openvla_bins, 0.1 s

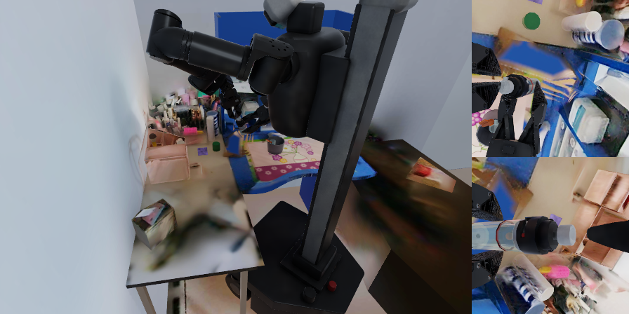R 33 -151 1371, -81 45 36, -30 -86 40, 38. L 0 -194 1251, 19 42 89, 92 -39 -1, 6. Camera 795, 0 -81 -58

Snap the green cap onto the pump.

128 128 128 128 128 128 0 115 137 142 113 117 120 132
